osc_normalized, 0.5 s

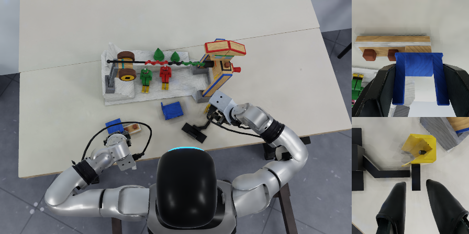R 281 -119 47, 30 39 -87, 79 -62 -1, 22. L 218 218 57, 46 17 -87, -34 94 1, 48. Camera -32 36 1013, 31 -1 -95, -4 -100 0

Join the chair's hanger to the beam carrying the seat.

[0.019, 0.037, -0.073, 0.003, 0.003, 0.000, 0.46, 0.000, 0.000, 0.000, 0.000, 0.000, 0.000, 0.16]
